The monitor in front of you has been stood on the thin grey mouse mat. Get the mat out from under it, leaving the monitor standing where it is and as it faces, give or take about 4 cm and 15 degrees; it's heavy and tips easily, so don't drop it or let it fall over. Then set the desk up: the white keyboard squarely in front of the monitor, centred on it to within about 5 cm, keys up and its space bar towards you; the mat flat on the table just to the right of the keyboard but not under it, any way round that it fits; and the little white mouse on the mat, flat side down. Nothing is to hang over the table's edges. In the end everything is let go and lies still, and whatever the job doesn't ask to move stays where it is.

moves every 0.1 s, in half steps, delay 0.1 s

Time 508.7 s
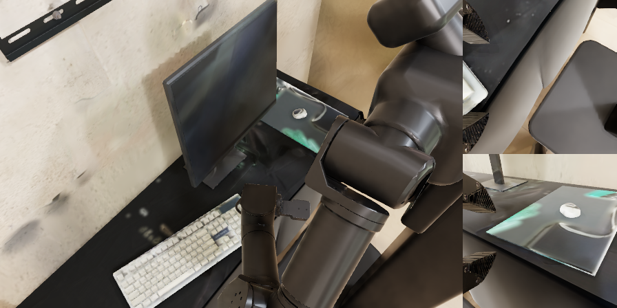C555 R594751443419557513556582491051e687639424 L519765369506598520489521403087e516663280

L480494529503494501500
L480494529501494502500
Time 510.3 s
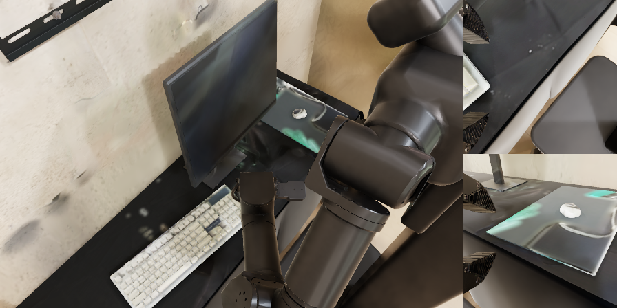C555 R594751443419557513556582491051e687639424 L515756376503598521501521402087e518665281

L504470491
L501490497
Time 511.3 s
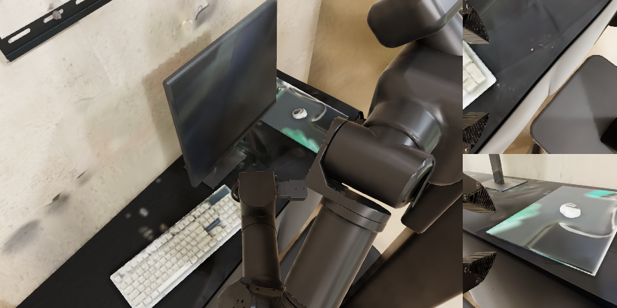C555 R594751443419557513556582491051e687639424 L511750370503598520504520402087e515660276

L391498429491480496500
L373500419488476500500
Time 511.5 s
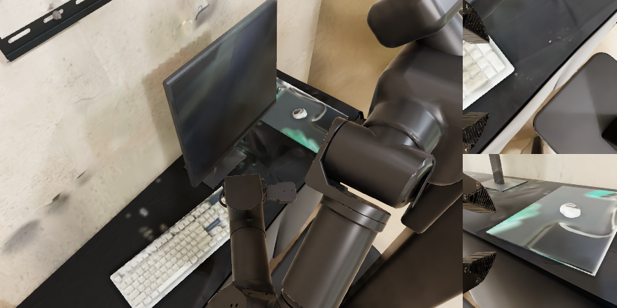C555 R594751443419557513556582491051e687639424 L501749363504599517511516402087e512655274

L379498421488476500500
L380498420490476499500
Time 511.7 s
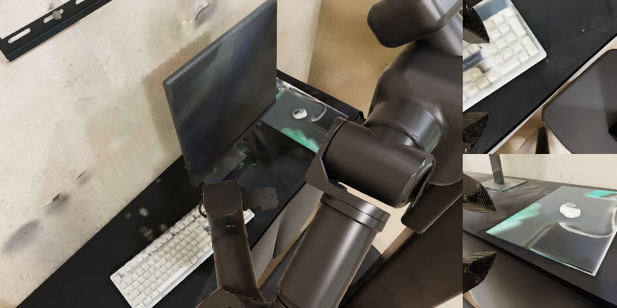C555 R594751443419557513556582491051e687639424 L492749357504599514517513402087e510652272

L379498421490476499500
L376496420491476501500e486482497
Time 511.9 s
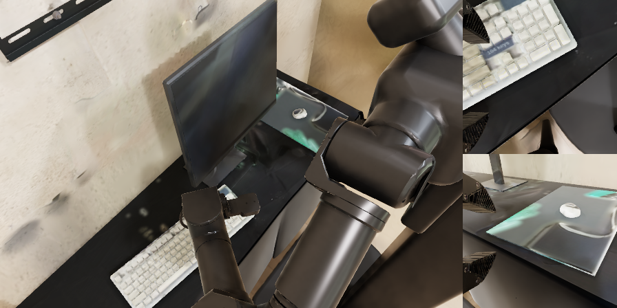C555 R594751443419557513556582491051e687639424 L481749349504599510526509404087e507648271

L376496420492476503500e489490502
L379498418492474503500
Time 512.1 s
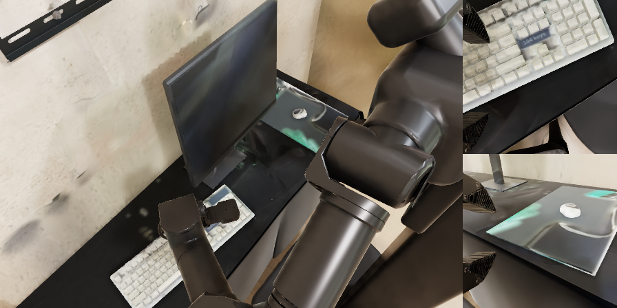C555 R594751443419557513556582491051e687639424 L469749341503600507533506406087e505646271

L381500417492474505500
L379498418493474507500
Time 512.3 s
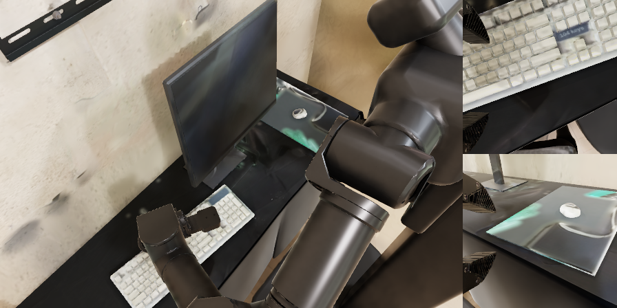C555 R594751443419557513556582491051e687639424 L454749330501600503543503410087e504645272

L379500418494474509500
L380502420496472512500
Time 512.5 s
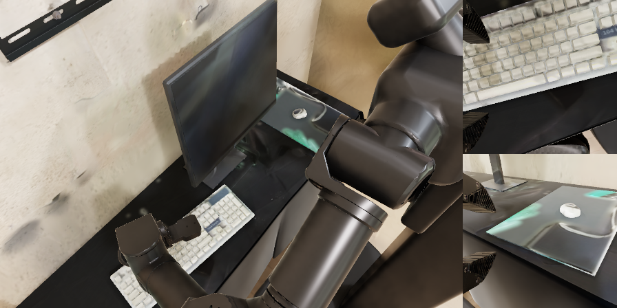C555 R594751443419557513556582491051e687639424 L442749321498600501551502414087e502645274

L385504419496474517500
L400508424496476517500
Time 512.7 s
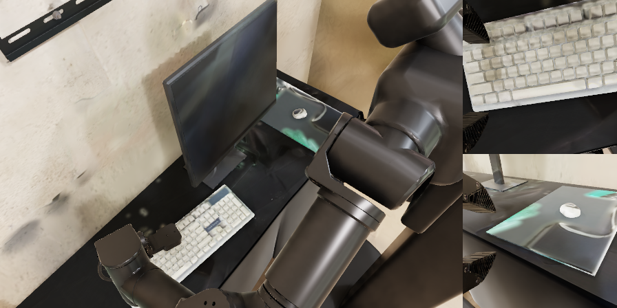C555 R594751443419557513556582491051e687639424 L433749315493600499557503418087e500646275

L412508433496478517500
L441508455498486511500
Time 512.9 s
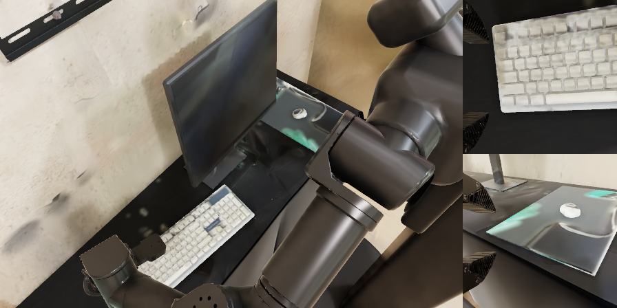C555 R594751443419557513556582491051e687639424 L423750307487599497563506423087e499646278

L463506471500490507500
L484504489
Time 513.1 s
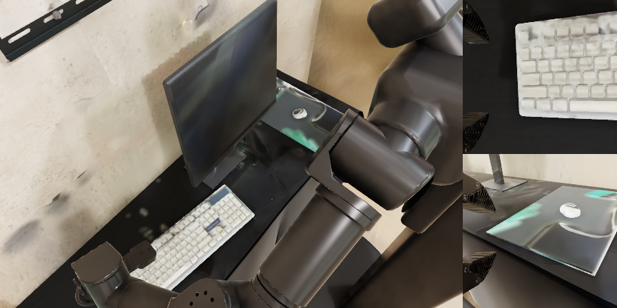C555 R594751443419557513556582491051e687639424 L418751303483599496567508426087e497647280

L496502498
hold
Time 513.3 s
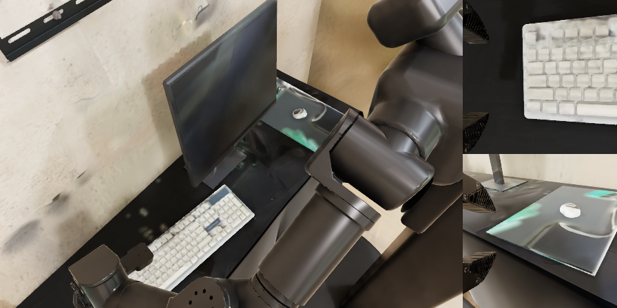C555 R594751443419557513556582491051e687639424 L416751302483598495568509427087e497647281

hold
hold
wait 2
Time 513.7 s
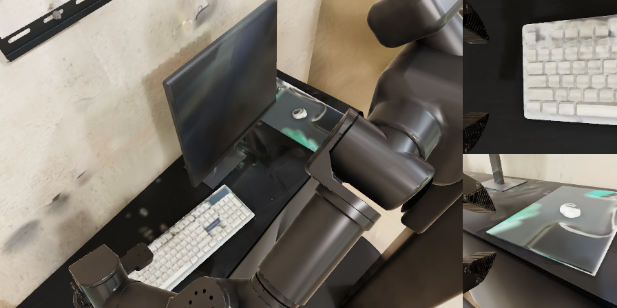C555 R594751443419557513556582491051e687639424 L416751302483598496568509427087e497647281

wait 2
L498518501
L497536499
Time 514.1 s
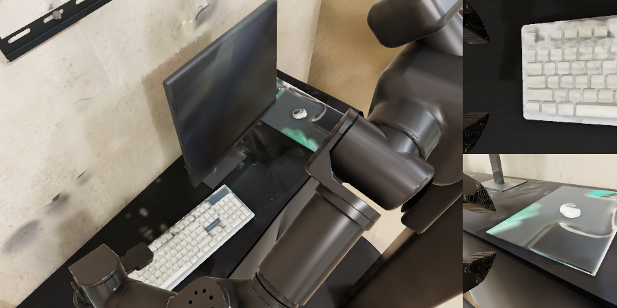C555 R594751443419557513556582491051e687639424 L416752302482598496568509427087e497648282

L501544502
L498540501
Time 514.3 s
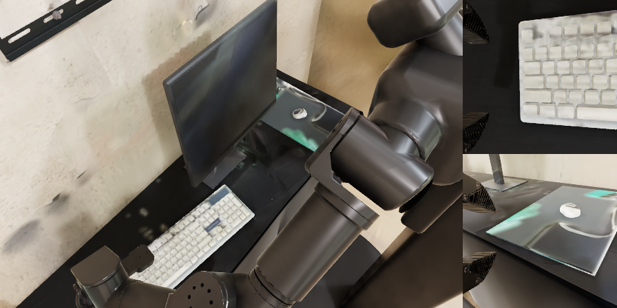C555 R594751443419557513556582491051e687639424 L416756302482598496568509427087e496649285

L498534501
L500530500
